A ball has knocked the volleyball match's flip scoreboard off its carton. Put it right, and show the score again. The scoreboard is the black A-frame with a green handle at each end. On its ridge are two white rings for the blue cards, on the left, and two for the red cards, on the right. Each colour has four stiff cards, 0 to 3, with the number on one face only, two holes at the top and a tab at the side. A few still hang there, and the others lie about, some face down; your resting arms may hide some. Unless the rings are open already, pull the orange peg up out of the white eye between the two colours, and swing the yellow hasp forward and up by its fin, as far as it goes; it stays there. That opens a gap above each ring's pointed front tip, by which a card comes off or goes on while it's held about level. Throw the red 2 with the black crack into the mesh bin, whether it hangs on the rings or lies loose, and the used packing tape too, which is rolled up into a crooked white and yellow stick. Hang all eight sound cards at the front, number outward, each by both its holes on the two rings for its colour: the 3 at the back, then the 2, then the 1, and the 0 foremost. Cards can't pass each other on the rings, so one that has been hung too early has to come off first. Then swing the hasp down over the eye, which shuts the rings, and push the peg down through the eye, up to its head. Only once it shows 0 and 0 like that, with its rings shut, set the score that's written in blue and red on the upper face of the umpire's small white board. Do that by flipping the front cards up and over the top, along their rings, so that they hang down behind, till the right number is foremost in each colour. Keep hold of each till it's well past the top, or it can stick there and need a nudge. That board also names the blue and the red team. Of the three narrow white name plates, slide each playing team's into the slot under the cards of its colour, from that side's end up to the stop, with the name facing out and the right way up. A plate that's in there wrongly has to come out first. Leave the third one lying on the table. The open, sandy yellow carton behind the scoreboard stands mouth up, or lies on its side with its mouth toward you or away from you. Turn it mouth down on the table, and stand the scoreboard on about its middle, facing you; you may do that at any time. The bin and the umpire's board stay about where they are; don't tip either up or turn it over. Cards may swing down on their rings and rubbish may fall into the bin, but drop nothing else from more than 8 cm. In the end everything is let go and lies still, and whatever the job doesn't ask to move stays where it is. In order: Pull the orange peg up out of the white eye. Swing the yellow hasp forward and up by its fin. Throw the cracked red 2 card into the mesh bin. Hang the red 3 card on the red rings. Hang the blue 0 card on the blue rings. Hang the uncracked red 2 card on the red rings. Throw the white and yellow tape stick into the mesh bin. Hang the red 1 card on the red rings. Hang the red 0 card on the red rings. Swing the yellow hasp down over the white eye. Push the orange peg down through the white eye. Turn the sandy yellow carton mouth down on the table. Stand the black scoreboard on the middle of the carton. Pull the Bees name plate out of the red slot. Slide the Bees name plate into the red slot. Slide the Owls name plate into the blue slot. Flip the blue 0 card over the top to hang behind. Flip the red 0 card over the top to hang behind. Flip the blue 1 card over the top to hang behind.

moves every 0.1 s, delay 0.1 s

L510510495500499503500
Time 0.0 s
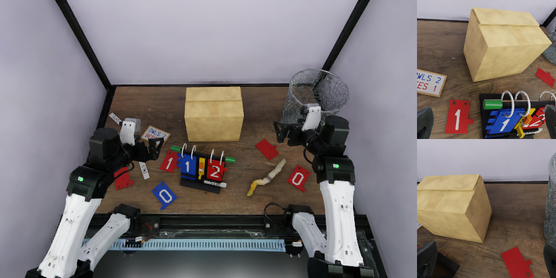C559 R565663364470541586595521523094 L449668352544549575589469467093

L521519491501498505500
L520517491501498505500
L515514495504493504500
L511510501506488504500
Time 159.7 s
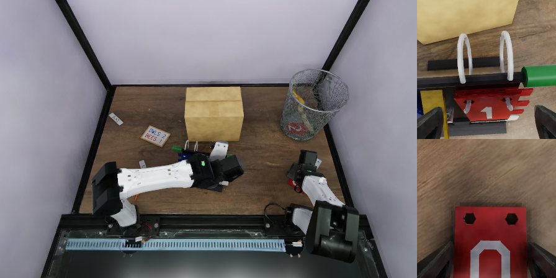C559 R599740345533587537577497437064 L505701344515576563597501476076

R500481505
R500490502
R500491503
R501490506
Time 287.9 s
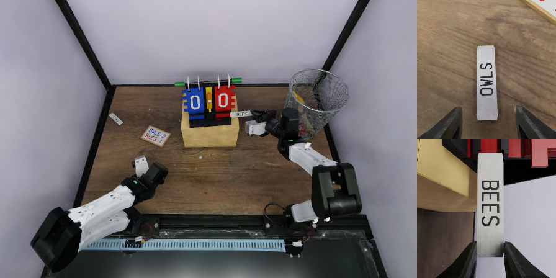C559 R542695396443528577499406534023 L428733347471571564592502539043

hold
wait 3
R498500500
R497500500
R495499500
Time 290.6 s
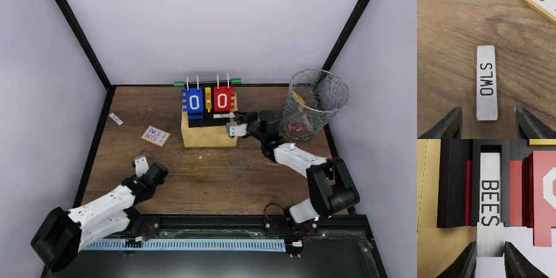C559 R524695395445529578498406534023 L428733347471571564592502539043

R496499499
R497499499
R498499499
R498499499
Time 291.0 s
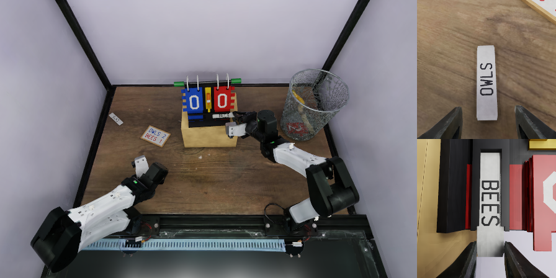C559 R524695395445529578498406534023 L428733347471571564592502539043

R498499499
R498499499
R498499499
R498499499
R498499499
R498499499
R498499499
R499499499
hold
hold
hold
R499499499
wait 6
R499499499500500500509
R499499500
R499499500500500500521
R499499500500500500520
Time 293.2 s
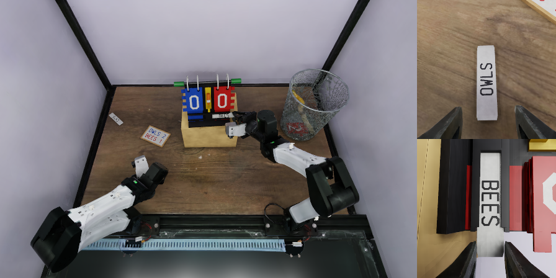C559 R523695394443529577498406534030 L428733347471571564592502539043

R501499501500501500513
R506500504500504499500
R507501504500504499500
R507501504500504499500
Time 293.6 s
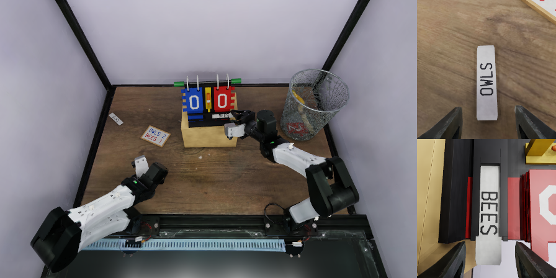C559 R521694394441528576498406534043 L428733347471571564592502539043

R506501504500504499500
R505501503500503499500
R504501502
R503501501
hold
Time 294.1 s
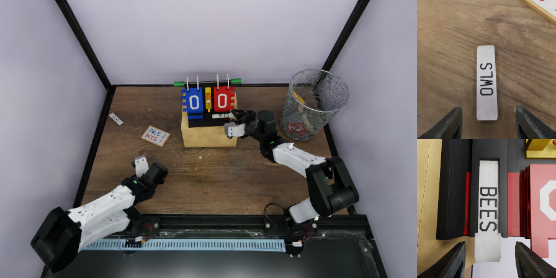C559 R522694394443529577498406534043 L428733347471571564592502539043

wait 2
L500505500
L500511499
L500510499
L500513499
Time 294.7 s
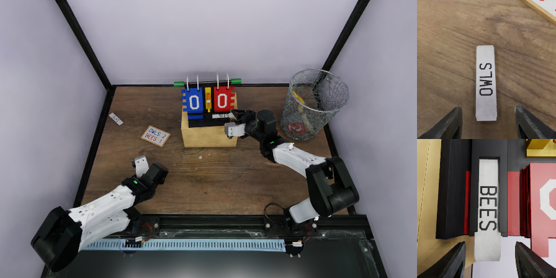C559 R522694394443529577498406533043 L427734346471571564592502539043

L501510500
L501510501
L501509501502499498500
L501509501502499498500
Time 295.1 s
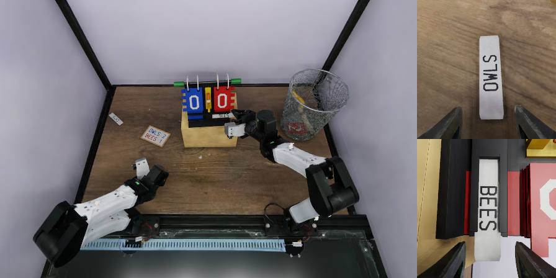C559 R522694394443529577498406533043 L427738346470572563592504539043

L502509501502499498500
L501509501502499498500
L502506501502499498500
L502503502502500497500
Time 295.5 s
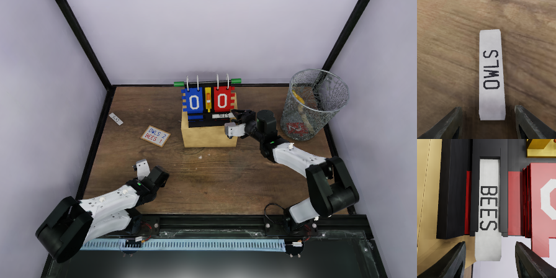C559 R522694394443529577498406534043 L427741346470572562592505539043

L502501502502500498500
L502501501
L502502500
L501502500
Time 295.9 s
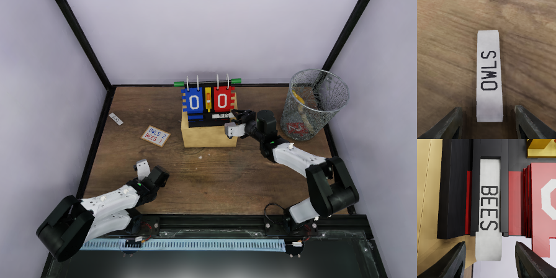C559 R522694394443529577498406534043 L427741346470571563592503540043

hold
hold
hold
L501502499
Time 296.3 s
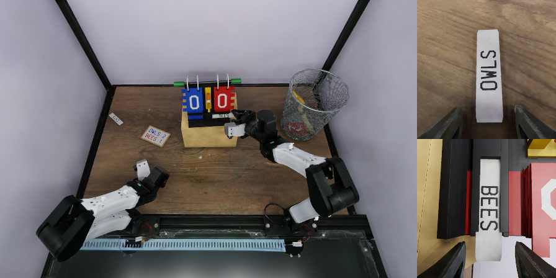C559 R522694394443529577498406534043 L427741346471571564592502540043

L501505499
L501504499500500500460
L501503499500500499460
L500502498499500500473
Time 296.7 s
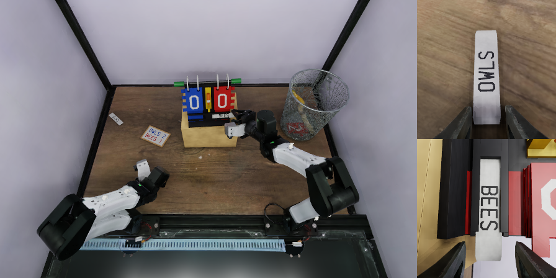C559 R522694394443529577498406534043 L427742347471571565592501540025

L499503496498500500478
L499503496498500500478
L499503497498500500478
L499494496
L499485497
L499477497
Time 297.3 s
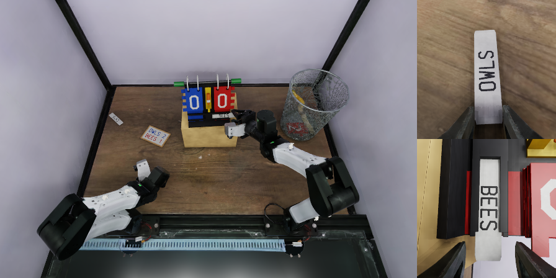C559 R522694394443529577498406534043 L427741346471571564592501540023

L501469500
L502475502
L500485501
L499493499
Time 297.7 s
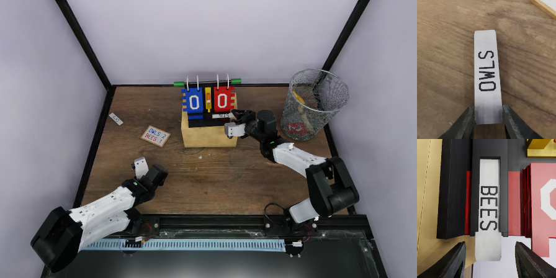C559 R522694394443529577498406534043 L427735346472571564592500540023

L500494501
L502493503
L502492504
L503492504
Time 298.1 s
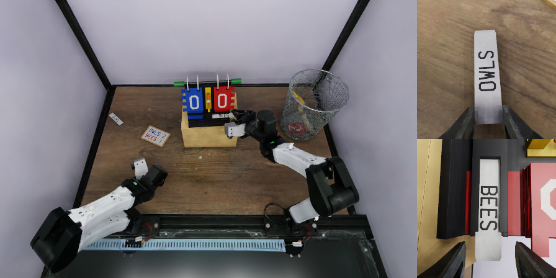C559 R522694394443529577498406534043 L427735345471572563592502540023

L502494504
L501498502
hold
hold
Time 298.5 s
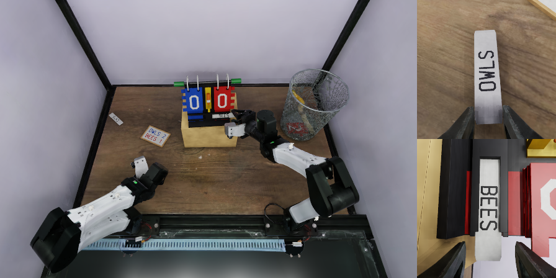C559 R522694394443529577498406534043 L427734346471572564592501540023

R503499496 L501495504503504503490
R505497492 L502491508504508506490
R510496487 L502487513506513510490
R514499482 L503482517509517513490
R516503481 L503479521511520515490
R514505480497500499500 L502479521512521517490
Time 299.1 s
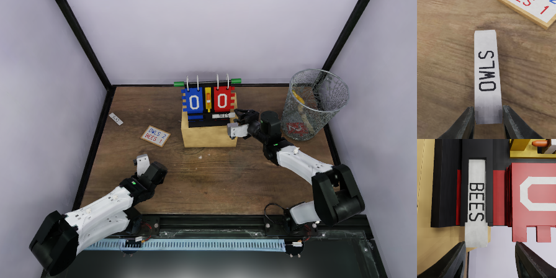C559 R525690391444526579500405531043 L429730349476568569596506528023

R508508486496499499500 L500482520511521519490
R504512491496498499500 L500482520511521520490
R501514495496498498500 L502481520511522519490
R500516497496498498500 L505481521511523518490
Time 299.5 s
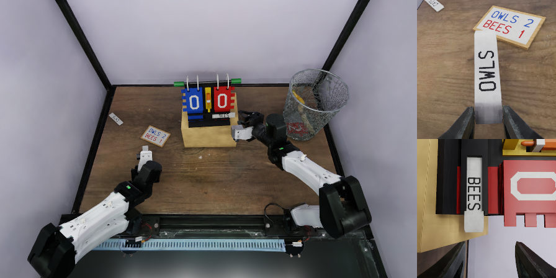C559 R528688387444525579500405530043 L430724354481557580598518511023

R500514497496498498500 L508481521511524517490
R499513497497498499500 L510481521511525517490
R500512498497499499500 L512480521511526517490
R500509499 L513479521512526517490
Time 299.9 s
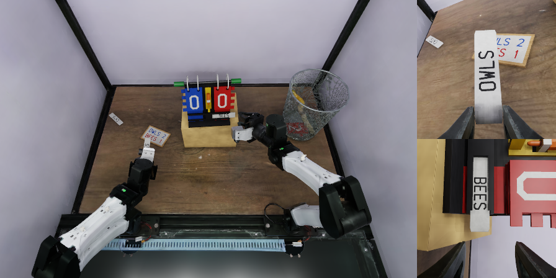C559 R528690387444528578499405533043 L430718360489547588594535493023

R499505500 L515478521512527516490
R499504501 L516478520513528516490
R500503501 L516478520513528516490
L517477519513528516490
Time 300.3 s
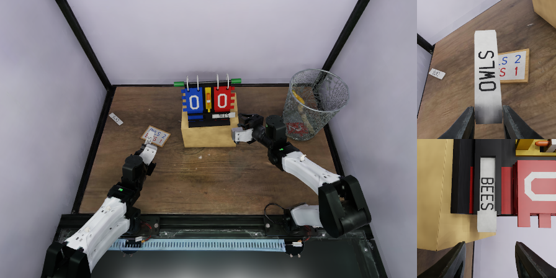C559 R528691386444529577498406534043 L431713365499540592586547480023

L518475519514529516490
L519471519515529516490
L519465520517530515490
L520459522519530515490
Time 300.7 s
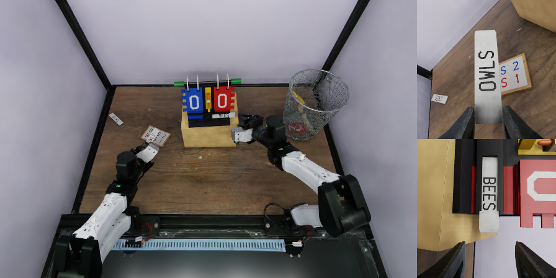C559 R528691387444529577498406534043 L432712371515538591570561463023

L520457521520530515490
L520458520520530515490
L519459518520530516490
L518460517519529516490
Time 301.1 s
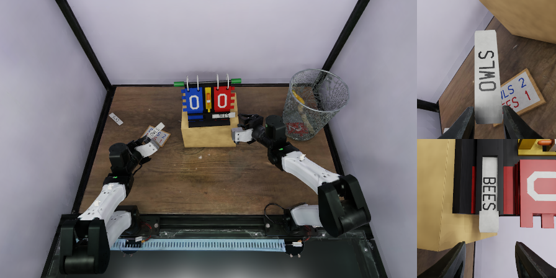C559 R528691387444529577498406534043 L435705377532533589552572455023

L518463516518529516490
L517465514518529516490
L516469513517529516490
L515472511515528516490
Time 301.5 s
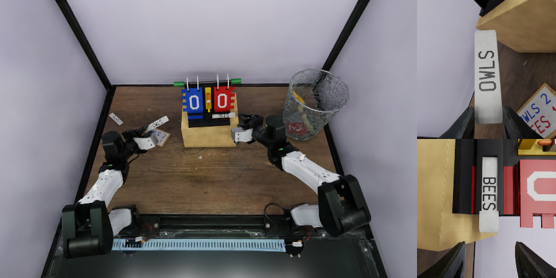C559 R528691387444529577498406534043 L437697383545528585534582455023

L516476509514528516490
L517481508512527515490
L522493505509523513490
L525502503507518509490
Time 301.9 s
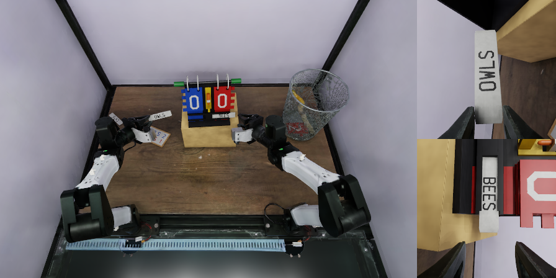C559 R528691387444529577498406534043 L440689389559526576511591460023

L525507500505514506490
L525506499504511504490
L522502499504508502490
L518498500505506501490
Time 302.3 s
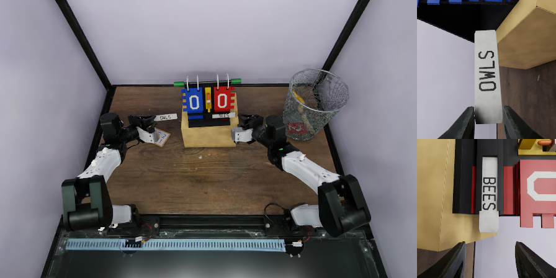C559 R528691387444529577498406534043 L446693390566529569501592460023

L515497501505504501490
L512498502505503501490
L512500502505502500490
L512500502504502500490
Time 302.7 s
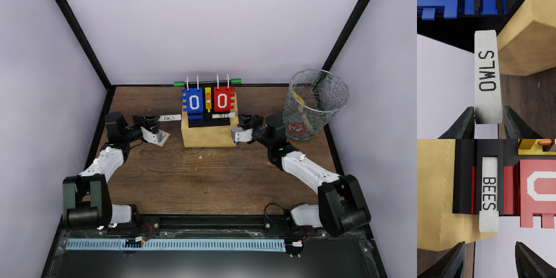C559 R528691387444529577498406534043 L449693390567529569499592462023

L509500501504502500490
L507501499
L504501498
L504501498
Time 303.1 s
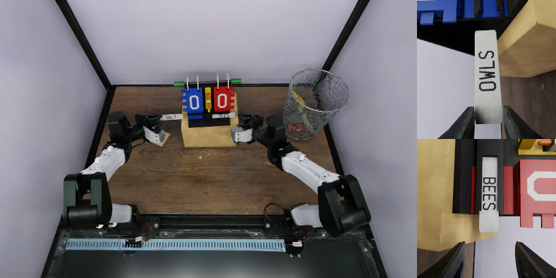C559 R528691387444529577498406534043 L450693391567528569498593464023

L505501497
L505502497
L504503497
L503503497
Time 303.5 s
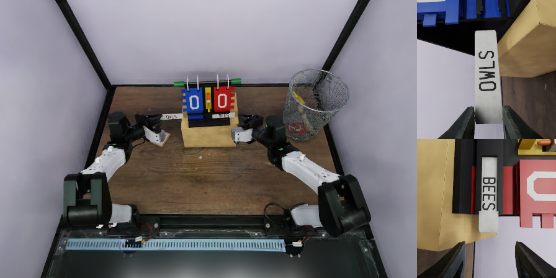C559 R528691387444529577498406534043 L451693391567527569498594465023

L502501498
L502500498
L502500498
L502500498
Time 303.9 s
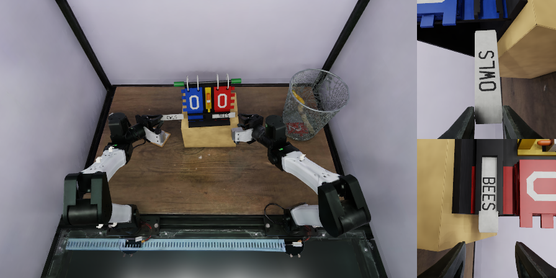C559 R528691387444529577498406534043 L451693391567527569498594466023

hold
hold
hold
hold
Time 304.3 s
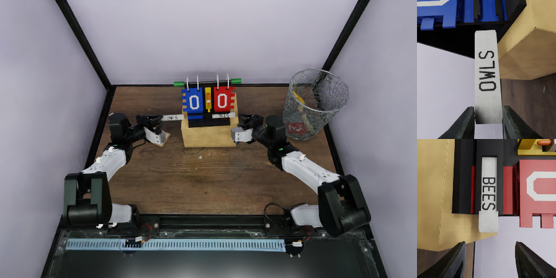C559 R528691387444529577498406534043 L452693390568526568498594465023

hold
L502500500
L504501500
L506501500
L506502501
L504502502
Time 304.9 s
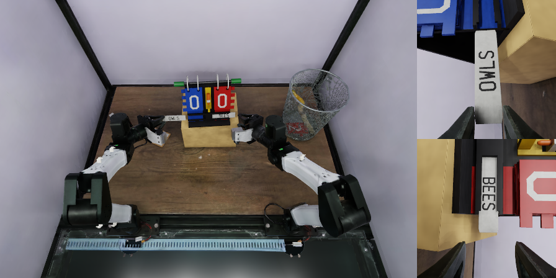C559 R528691387444529577498406534043 L454694390569526567498594465023

L503502503
L500501504501497501490
L498501504501497501490
L496501505501497501490
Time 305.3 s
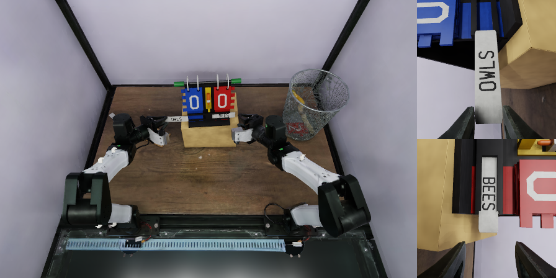C559 R528691387444529577498406534043 L456694389570526566498594465023

L496501504501497501490
L496501504501497501490
L496502504501497501490
L496502504
